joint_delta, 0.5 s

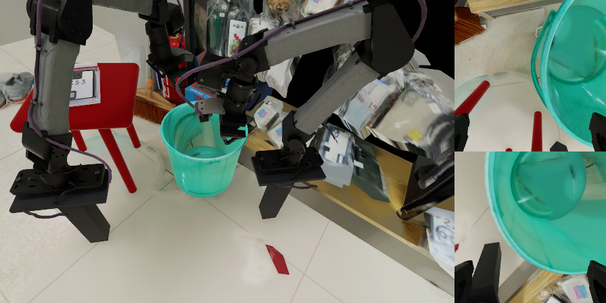R joints 71 68 41 -55 8 -16, 88 -127 395, 19 9 -98, 98 -7 18, 90. L joints -38 123 102 -62 4 18, 342 28 399, 6 -13 -99, -83 -56 3, 90. Camera -401 2 859, 64 -19 -75, -18 -98 9

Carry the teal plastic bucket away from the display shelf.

R517635388693471307500 L474738704470537629500
